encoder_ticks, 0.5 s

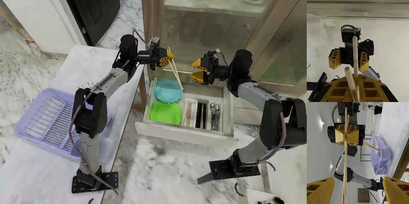R joints -2 93 54 31 -79 79, 371 -157 254, 22 98 -2, 3 -3 -100, 65. L joints -25 125 100 24 70 -91, 430 -64 280, -9 -100 -1, 3 -1 100, 3. Camera -87 43 860, 47 -2 -88, -9 -100 -2
2025,3109,2658,2400,1154,2952,65,1758,3469,3190,2321,2850,1011,3

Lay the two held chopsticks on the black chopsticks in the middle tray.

2042,3076,2684,2400,1152,3049,65,1758,3469,3190,2321,2850,1011,0
